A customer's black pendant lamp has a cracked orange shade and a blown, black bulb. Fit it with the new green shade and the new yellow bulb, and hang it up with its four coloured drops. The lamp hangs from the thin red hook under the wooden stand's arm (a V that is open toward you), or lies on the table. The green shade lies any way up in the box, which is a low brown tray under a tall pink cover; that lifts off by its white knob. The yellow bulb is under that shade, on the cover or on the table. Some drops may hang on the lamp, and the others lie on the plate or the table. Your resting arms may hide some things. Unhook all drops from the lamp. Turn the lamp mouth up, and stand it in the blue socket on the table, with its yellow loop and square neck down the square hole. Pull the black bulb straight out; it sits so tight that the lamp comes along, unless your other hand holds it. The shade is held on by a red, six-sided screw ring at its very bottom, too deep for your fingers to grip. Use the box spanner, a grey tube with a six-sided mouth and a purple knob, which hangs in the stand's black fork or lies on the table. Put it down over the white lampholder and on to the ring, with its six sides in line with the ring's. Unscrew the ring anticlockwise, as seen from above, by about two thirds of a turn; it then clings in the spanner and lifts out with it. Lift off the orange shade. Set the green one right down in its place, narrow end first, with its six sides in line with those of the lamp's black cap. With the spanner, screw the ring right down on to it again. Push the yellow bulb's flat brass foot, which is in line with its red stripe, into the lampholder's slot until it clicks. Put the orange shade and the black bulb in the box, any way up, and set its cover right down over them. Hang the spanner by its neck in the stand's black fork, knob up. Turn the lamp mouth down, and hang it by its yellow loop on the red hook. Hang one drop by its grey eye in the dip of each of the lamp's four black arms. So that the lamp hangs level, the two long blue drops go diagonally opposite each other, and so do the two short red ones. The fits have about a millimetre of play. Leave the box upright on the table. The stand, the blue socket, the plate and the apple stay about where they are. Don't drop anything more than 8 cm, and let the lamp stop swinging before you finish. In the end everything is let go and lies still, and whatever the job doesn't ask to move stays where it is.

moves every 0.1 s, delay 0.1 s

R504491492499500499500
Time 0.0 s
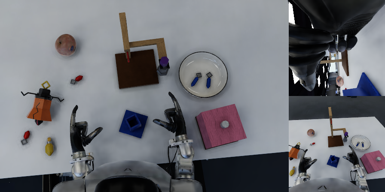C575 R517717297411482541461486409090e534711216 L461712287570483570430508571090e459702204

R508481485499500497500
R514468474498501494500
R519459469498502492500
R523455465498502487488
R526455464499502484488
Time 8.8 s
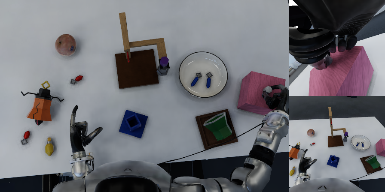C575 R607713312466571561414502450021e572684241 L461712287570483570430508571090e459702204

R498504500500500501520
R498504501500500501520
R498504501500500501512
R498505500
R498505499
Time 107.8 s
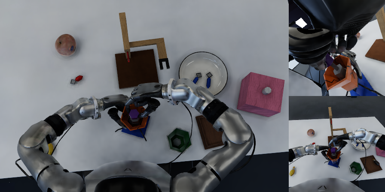C575 R497694288464566435589504454025e561667269 L494718289558550436574501567067e430682265

R500502501
R500502500
R500503500
R501503500
R501503500
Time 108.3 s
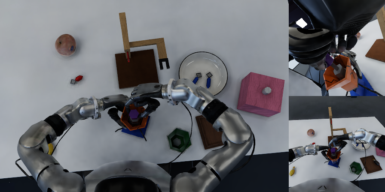C575 R497695288463566435589504454025e561667269 L494718289558550436574501567067e430682265

R500503500
R500502500
R500502500
hold
hold
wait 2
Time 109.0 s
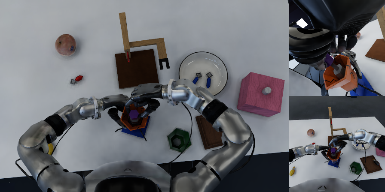C575 R497695288463566435589505454025e561667269 L494718289558550436574501567067e430682265

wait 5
R501499500500500499507
R501496500
R501495500
R501493500
R501491500
R501488501
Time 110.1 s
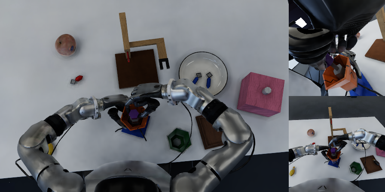C575 R497695288464567435589503454025e561667269 L494718289558550436574501567068e430682265

R501485501
R500483500
R500482500
R499482500
R499482500
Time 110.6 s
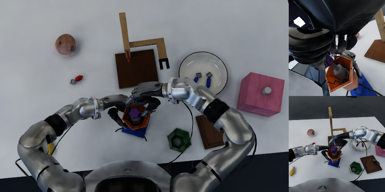C575 R497692288465567435589501454025e561665269 L494718289558550436574501567068e430682265

R499481500
R499475500502500502490
R499470500
R499469500
R499470500
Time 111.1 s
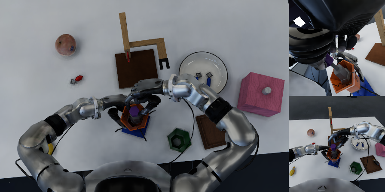C575 R497685289465568435588501453025e562662269 L494718289558550436574501567068e430682265

R499477499501500503490
R499485499501500503490
R499490499
R499490499501499503490
R499491499501499503490
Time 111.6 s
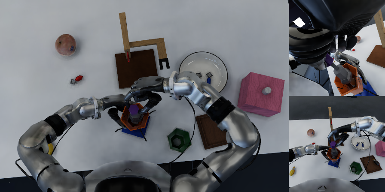C575 R497681289464567435588501453025e562660268 L494718289558550436574501567068e430682265

R499491499501499503490
R499493499
R500495499
R500498500
hold
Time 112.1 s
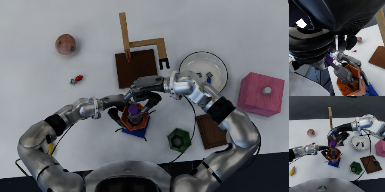C575 R497679288463567435589503454025e562659268 L494718289558550436574501567068e430682265

hold
hold
R507491503500506500490
R513483506499513501490
R523477512498526503490
R528475516498535506490
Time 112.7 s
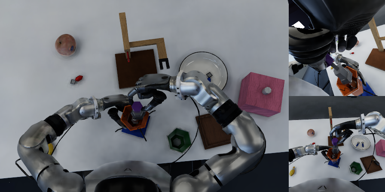C575 R501675290456567440583504444025e565657263 L494718289558550436574501567068e430682265

R536487523498547505490
R540500527497554504490
R544523528496559500490 L499497500
R547540527494560497490 L499494501500499500500
R545552521494550495490 L499491501
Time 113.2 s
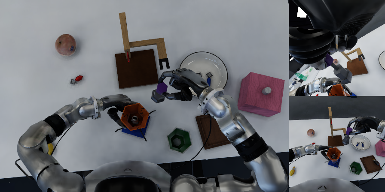C575 R518672302422562490519508402025e573654244 L493718289558551436574501567068e429682265

R544557516495541494490 L501489502500499500500
R534546511497526495490 L501491502
R526533507499516496490 L501495501
R514518503500507497490 L501497500
R507510501500503497490 L501497500
